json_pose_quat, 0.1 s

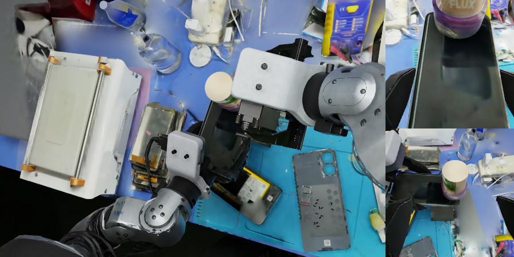R 279 -53 241, 17 79 -59, 98 -20 1, 80. L 239 38 114, 80 -24 -55, -28 -96 2, 81. Camera 170 -197 718, 12 43 -90, 10 -90 -42
{"right": {"position": [0.279, -0.053, 0.241], "rotation": [0.285, -0.690, -0.563, -0.355], "gripper": 0.080}, "left": {"position": [0.239, 0.038, 0.114], "rotation": [0.075, 0.871, -0.118, 0.470], "gripper": 0.081}}

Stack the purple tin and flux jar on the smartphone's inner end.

{"right": {"rotation": [0.285, -0.690, -0.562, -0.355], "gripper": 0.082}, "left": {"position": [0.240, 0.038, 0.125], "rotation": [0.074, 0.870, -0.117, 0.473], "gripper": 0.082}}
